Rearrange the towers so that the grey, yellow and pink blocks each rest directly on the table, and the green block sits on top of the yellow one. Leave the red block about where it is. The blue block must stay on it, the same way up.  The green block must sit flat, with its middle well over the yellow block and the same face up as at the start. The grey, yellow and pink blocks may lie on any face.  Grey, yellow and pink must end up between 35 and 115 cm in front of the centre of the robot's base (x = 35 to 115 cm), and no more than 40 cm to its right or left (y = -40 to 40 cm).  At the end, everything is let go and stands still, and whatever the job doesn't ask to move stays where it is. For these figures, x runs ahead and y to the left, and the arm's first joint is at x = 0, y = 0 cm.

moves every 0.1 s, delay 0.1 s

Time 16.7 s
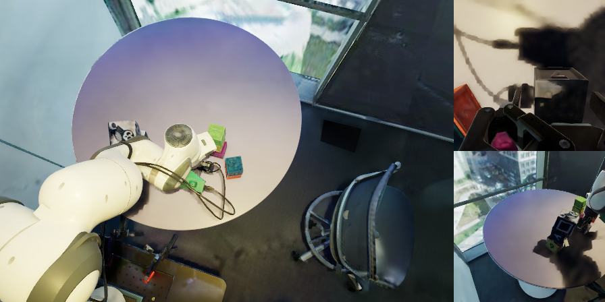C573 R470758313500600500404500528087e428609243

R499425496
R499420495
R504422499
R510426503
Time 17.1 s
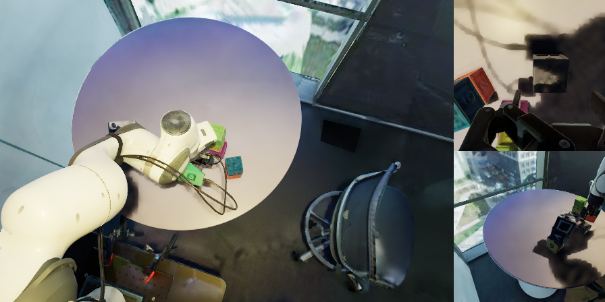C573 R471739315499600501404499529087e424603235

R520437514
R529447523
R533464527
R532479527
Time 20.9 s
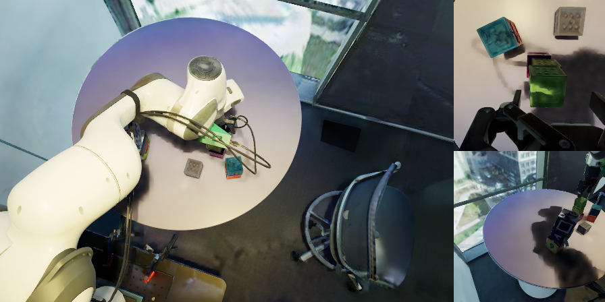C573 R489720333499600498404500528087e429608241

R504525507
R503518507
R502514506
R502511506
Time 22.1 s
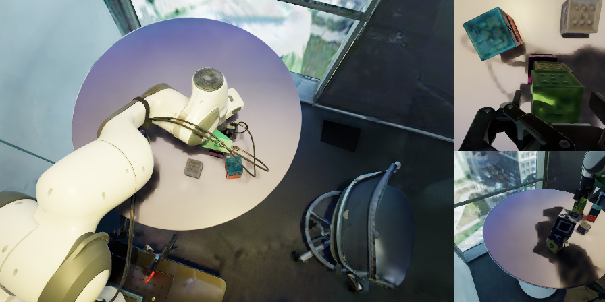C573 R490732334500600498404501528087e432613245

R500500504
R500501503
R500501502
hold
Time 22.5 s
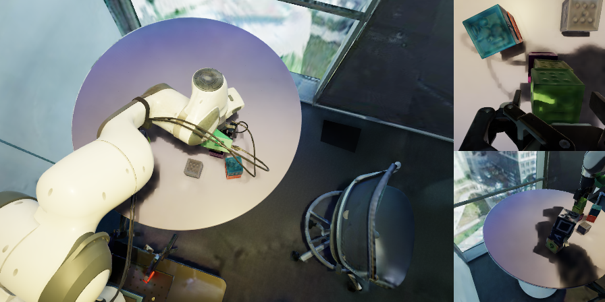C573 R490731335500600499404501528087e432613245

R499501502
R499501502
R499501501
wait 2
R498501500
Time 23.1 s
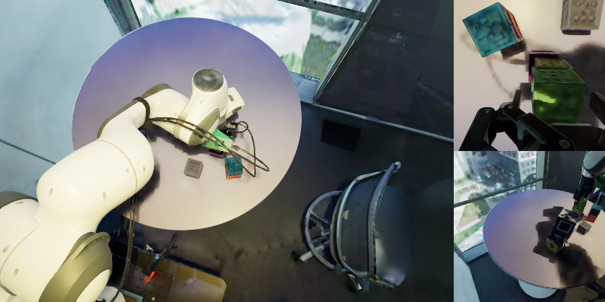C573 R491731335501600499404501528087e432613245

R498501499
R497501499
R497500499
R498500499
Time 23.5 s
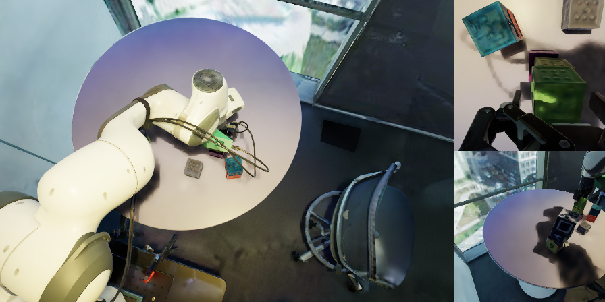C573 R490732335501600500404501528087e432613245

R498500499
R498500499
R498500499
R498500499
R498499499
R498499499
R499499499
R499498499
R499498499500501501460
R499498499500501501460
R499498499500500500460
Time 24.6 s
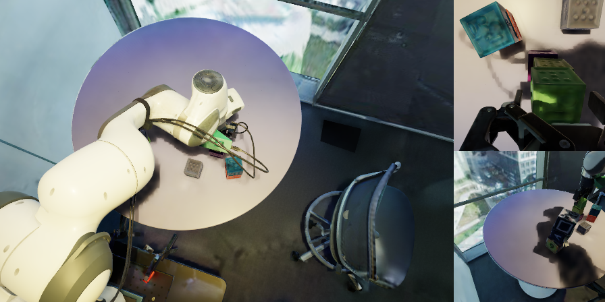C573 R490732335500600500404500528080e432613245

R499498499500500500460
R499498499499500500460
R499498499499500500460
R499498499499500500460
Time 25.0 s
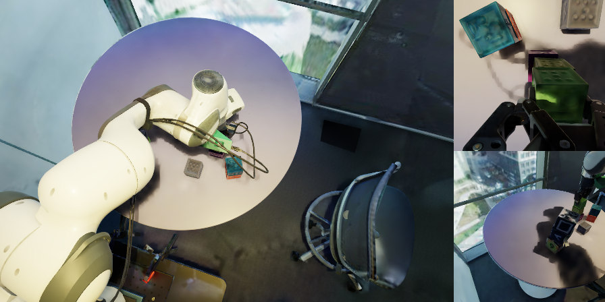C573 R490732335500600500404500528055e432613245

R499498499499500500460
R499498499499500500460
R499498499
R499498499
R499498499
R499498499
R500487505
R501476510
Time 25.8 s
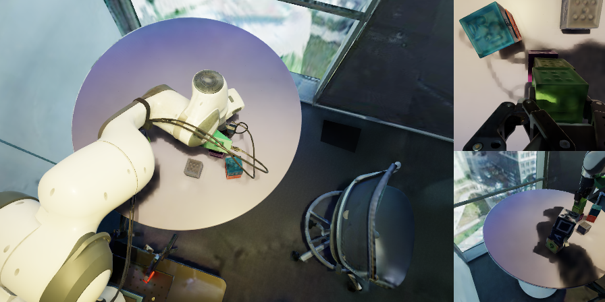C573 R490732335500600500404500529055e432613245

R503471524
R505470535
R507473543
R509484538
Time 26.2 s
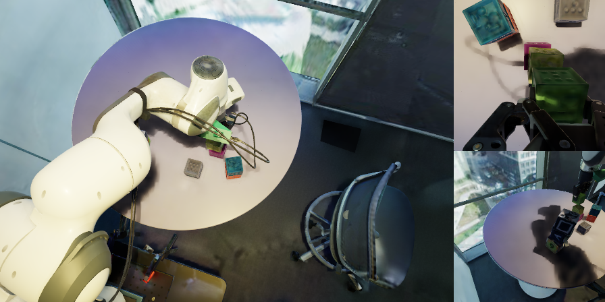C573 R489724341499600500404499529055e432613246

R511503541
R513518543
R514527547
R513538540
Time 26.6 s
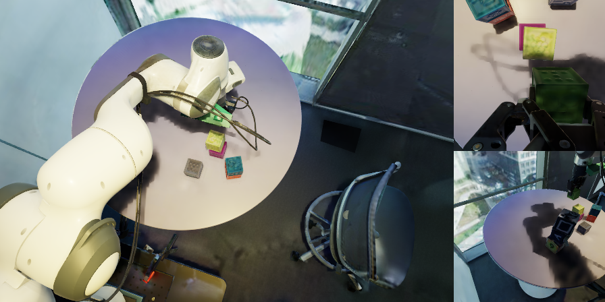C573 R490721351499600500404499529055e433619251

R512547531
R511552522
R510543516
R510542514
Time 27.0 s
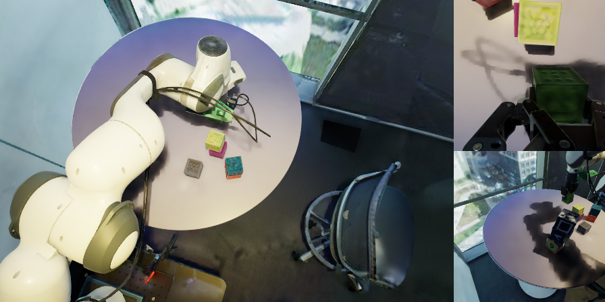C573 R491735357498600498404499529055e436630259

R509542513502499498490
R508543511502499498490
R508541510502500498490
R508530509502500498490
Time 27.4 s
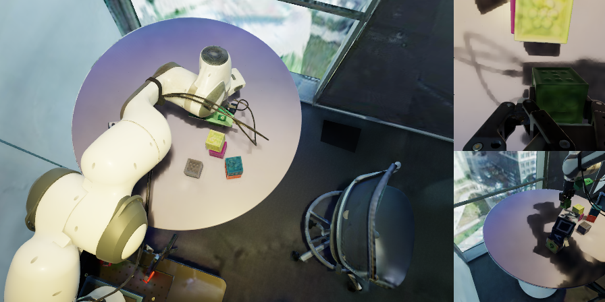C573 R491744358498600498404499529055e438636261

R508525509502500498490
R508520509503499498490
R507519509503499498490
R507519508502499498490
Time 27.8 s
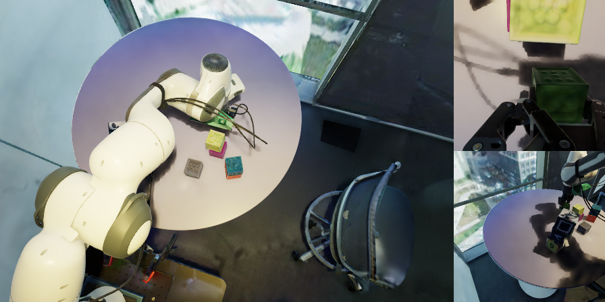C573 R491751359498600498404499529055e438640263

R507518507
R507517507
R508513508502499498490
R508512508502499498490
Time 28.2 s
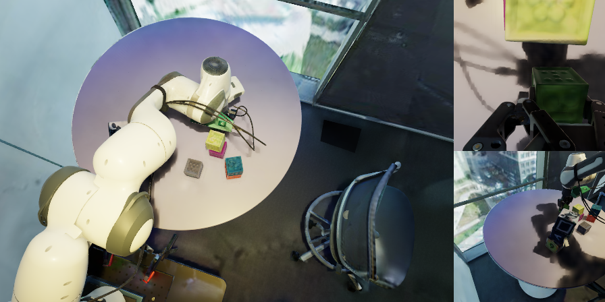C573 R491755359498600498404499529055e439642264

R508513508502499498490
R507513507503499498490
R507512507503499498490
R507510506
